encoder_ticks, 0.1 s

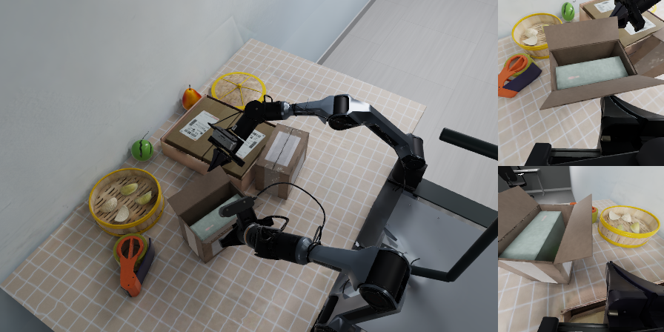R joints 22 144 -125 61 52 -84, 511 70 106, 21 82 -53, 97 -24 1, 0. L joints 2 71 -42 -41 33 61, 317 226 156, 58 -33 -74, -51 -86 -2, 0. Camera 1 692 1140, 32 -53 -79, -85 -52 0
2302,3685,627,2739,2638,1089,0,2073,2856,1572,1580,2420,2742,0

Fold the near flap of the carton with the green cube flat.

2302,3685,627,2739,2638,1089,0,2038,2903,1483,1644,2427,2647,0
